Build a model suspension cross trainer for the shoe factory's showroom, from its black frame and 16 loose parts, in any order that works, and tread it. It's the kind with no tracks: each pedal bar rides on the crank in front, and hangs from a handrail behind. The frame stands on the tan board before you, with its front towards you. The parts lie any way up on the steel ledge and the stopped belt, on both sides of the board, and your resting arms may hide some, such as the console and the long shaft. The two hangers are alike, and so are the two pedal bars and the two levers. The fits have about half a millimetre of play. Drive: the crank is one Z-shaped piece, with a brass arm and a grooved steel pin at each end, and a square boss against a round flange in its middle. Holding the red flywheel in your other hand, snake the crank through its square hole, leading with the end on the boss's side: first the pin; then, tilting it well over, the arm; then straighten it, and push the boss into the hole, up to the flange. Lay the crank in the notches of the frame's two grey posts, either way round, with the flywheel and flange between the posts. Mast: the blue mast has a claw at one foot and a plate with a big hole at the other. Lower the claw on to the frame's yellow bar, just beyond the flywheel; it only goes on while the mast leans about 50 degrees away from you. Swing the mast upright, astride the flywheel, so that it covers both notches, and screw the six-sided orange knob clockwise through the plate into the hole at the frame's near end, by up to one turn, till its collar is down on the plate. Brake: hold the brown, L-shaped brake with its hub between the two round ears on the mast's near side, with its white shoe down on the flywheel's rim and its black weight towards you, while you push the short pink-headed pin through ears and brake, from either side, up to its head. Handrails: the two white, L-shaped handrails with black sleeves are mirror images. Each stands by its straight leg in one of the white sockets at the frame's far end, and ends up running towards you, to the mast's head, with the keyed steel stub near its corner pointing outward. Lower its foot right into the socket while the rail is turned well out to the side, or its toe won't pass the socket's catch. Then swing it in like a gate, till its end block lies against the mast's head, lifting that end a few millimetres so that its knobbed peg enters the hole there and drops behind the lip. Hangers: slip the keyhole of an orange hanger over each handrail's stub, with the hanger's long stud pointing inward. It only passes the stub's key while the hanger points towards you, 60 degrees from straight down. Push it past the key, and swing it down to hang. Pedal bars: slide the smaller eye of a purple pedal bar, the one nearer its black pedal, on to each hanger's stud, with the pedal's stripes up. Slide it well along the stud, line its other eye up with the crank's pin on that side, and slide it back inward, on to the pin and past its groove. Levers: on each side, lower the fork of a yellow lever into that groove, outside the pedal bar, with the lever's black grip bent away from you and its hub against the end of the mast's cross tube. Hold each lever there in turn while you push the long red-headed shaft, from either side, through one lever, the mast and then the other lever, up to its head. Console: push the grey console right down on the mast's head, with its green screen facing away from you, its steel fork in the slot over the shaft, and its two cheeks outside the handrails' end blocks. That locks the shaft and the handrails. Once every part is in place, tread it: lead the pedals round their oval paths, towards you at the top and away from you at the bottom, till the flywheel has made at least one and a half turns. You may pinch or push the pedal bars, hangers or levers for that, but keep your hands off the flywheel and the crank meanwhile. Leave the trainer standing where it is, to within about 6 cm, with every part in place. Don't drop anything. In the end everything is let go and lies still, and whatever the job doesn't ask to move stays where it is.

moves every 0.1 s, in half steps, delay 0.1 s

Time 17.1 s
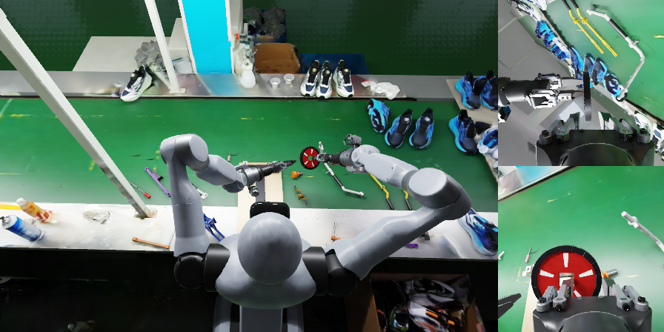C557 R568769437455573551586551502043e616656328 L547760424588514546461575553029e441667373

R499498504
R501498504
R501498504
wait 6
L521504509
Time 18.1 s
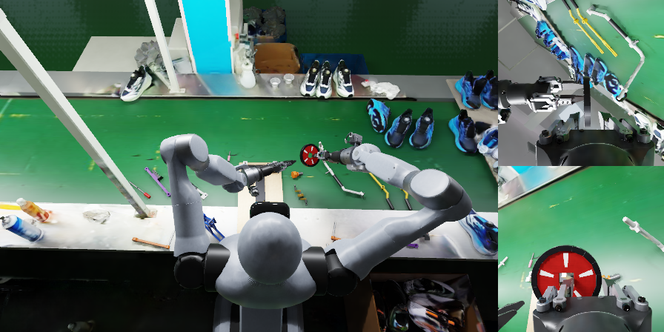C557 R568768439455572552585552501043e617657328 L547760424588514546461575553029e441667373

L539506519
L543506519e496532517
L530506516e478534515
L522502515
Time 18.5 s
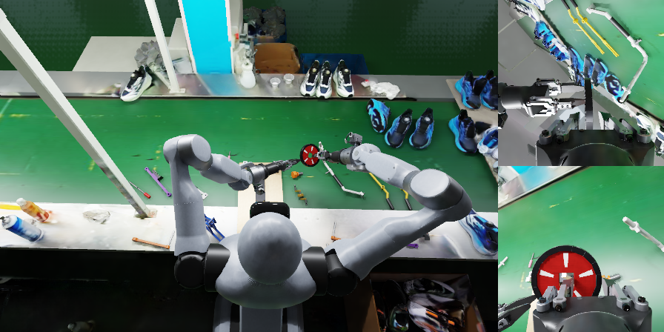C557 R568768439455572552585552501043e617657328 L554761427588514546460575553029e442670375

L522504511
L519506508e487526510
L511506505e473528507
L507502507
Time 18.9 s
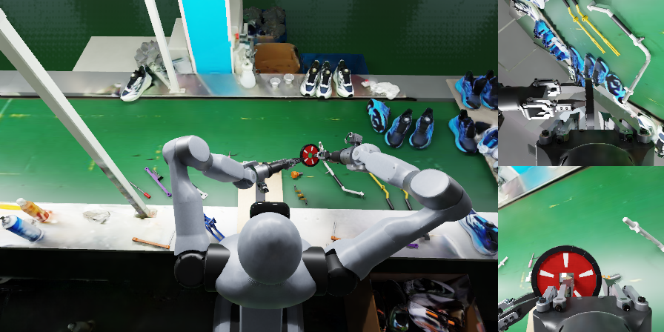C557 R568768439455572552585552501043e617657328 L557761429588514546460575553029e440675376

L513502506
L515506506
L515506506e483530508
L509506505e471532508
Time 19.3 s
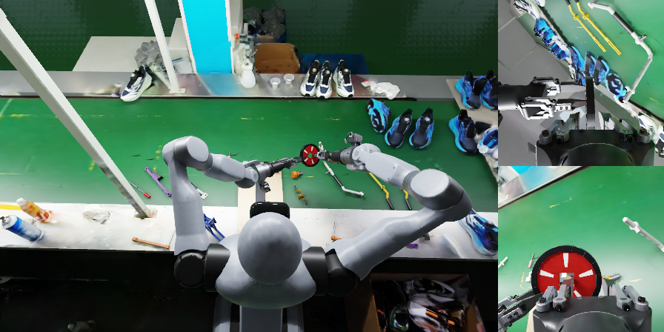C557 R568768439455572552585552501043e617657328 L560761430588514546460575553029e438677377

L503500506
hold
L500504500500500500471
L500504500500500500471
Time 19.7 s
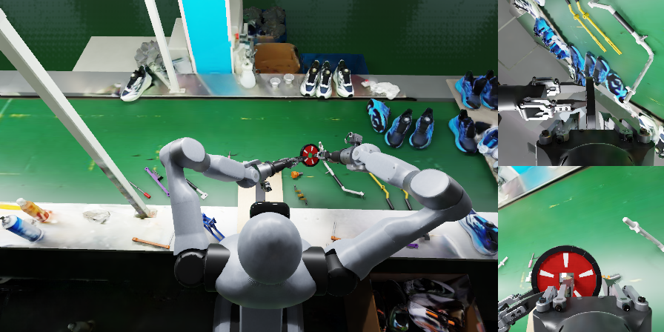C557 R568768439455572552585552501043e617657328 L560761431588514546461575553024e435680378

L500504500500500500483
L502502498500502500489
L502502500500502500489
L502502500500500500489
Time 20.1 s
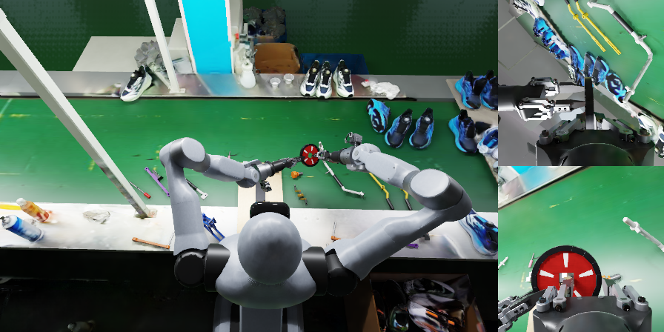C557 R568768439455572552585553501043e617657328 L560762431588514546460575553012e435680378

hold
hold
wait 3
R500500498500500500514
R500500500500500500514
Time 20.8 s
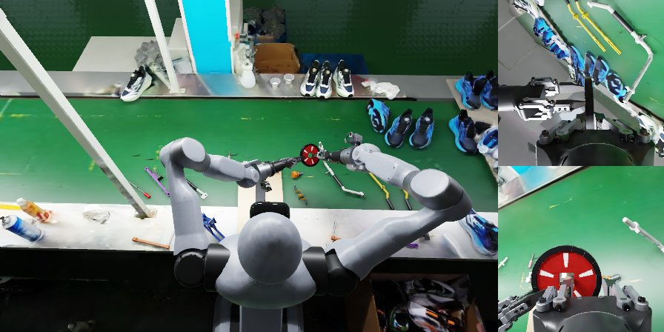C557 R568768439455572552585552501043e617657328 L560762431588514546461575553012e435681378

R500500500500500500511
hold
hold
hold
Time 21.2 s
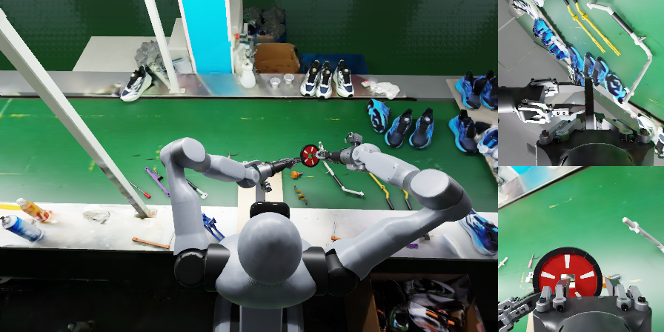C557 R568768439455572552585552501054e618657327 L560762431588514546460575553012e436681378

hold
R509486489
R518470480
R530448464
R536434453e527494412
R523456471e521500441
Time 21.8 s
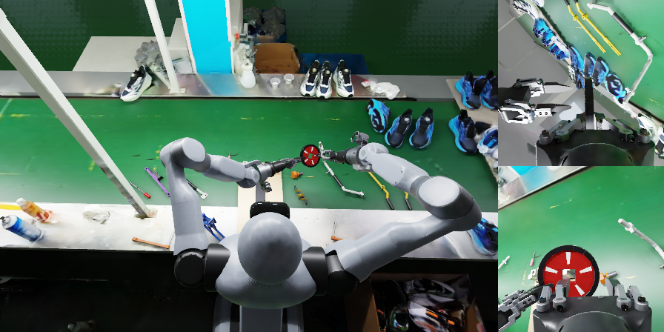C557 R572760433455573552585552501054e619655320 L561762431588514546460575553012e436681378

R505488491
R497504494
R498502498
R500502498
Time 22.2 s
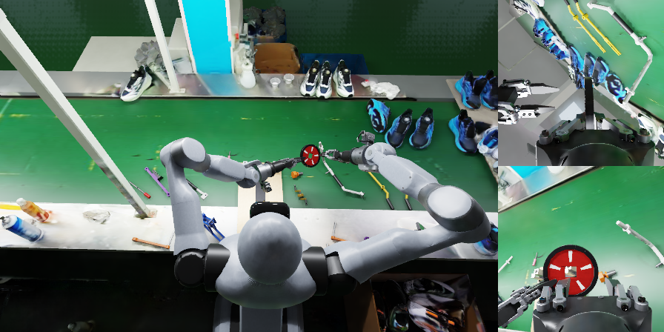C557 R574756431455572552585552501054e622655313 L560762431588514546460575553012e436681378

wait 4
R495524478501492496478
R491546459505486491478
R488556451503486494485
R487558459501484496500
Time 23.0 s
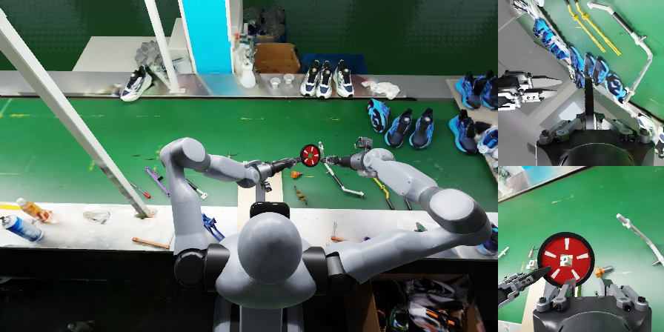C557 R574762426455573551587548508035e623657313 L560762431588514546460575553012e436681378

R490562467502484498500
R492568469502486498500
R494570470500488498500e513526521
R493572473498488500500
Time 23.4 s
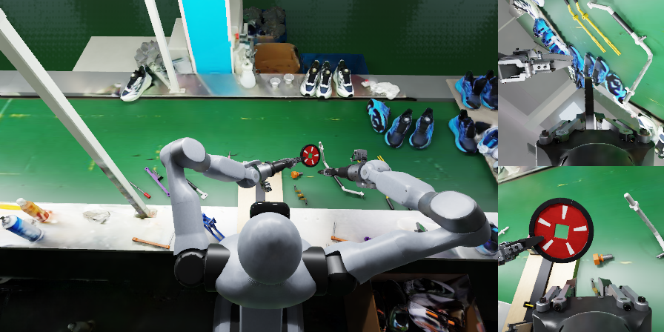C557 R572773421452573548587545518033e626662314 L560762431588514546460575553012e436681378

R495570474498488500500
R497568480500488500500
R496568484500488500500
R498570482498488502500
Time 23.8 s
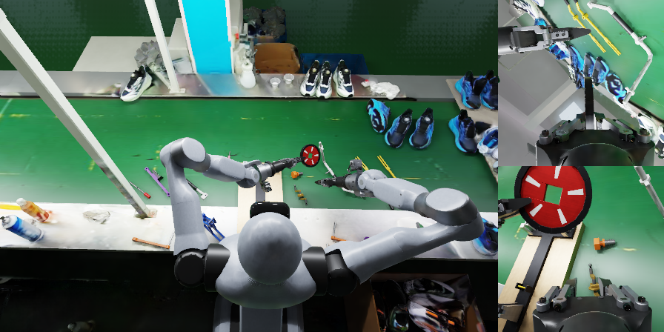C557 R570789415447574543585545527033e629669320 L560762431588514546460575553012e436681378

R498570484498488502500e517550526
R500570486500490500500e515552526
R497562488500490502500
R497540492498494502500
